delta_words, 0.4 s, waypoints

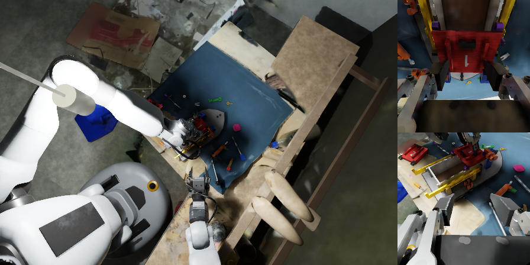R 3 953 -39, 0 63 78, 100 -1 1, 59. L 3 1007 163, 31 92 24, -59 -1 81, 55. Camera 1087, 0 99 13, 100 0 0

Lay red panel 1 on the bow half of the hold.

R right 0 tipaway 0 open 1 L down 1 near 1 tipaway 0 open 12
